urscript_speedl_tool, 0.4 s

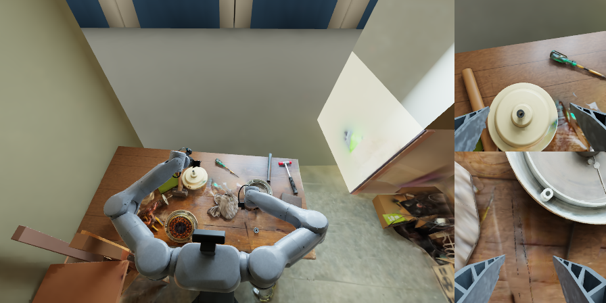R 152 1156 447, 5 99 11, 100 -5 -4, 48. L -204 958 665, 13 82 55, 97 -1 -23, 82. Camera 1204, 1 78 62, 100 -1 0

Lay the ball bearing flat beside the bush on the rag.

speedl(in_tool([-0.196, 0.087, -0.023, 0.07, -0.05, -0.13]), a=5) # right
rq_move(106) # right
speedl(in_tool([0.000, 0.000, 0.000, 0.00, 0.00, 0.00]), a=5) # left
rq_move(0) # left
